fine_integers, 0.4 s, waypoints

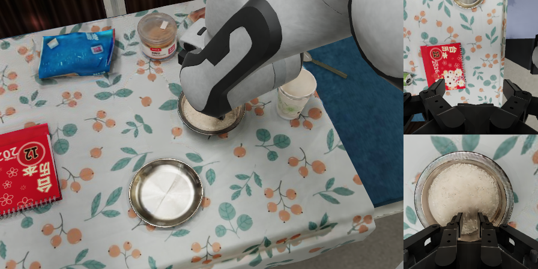R 476 -154 43, 0 0 -100, 64 -76 0, 23. L 327 244 309, -1 2 -100, -100 2 1, 85. Camera 6 25 814, 47 -13 -87, -25 -97 1
47647,-15406,4349,29482,10764,45,2330,32690,24445,30919,-21900,22426,238,8493

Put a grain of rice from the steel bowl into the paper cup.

47513,-15450,4352,29464,10776,-16,1284,32688,24444,30917,-21900,22427,239,8494
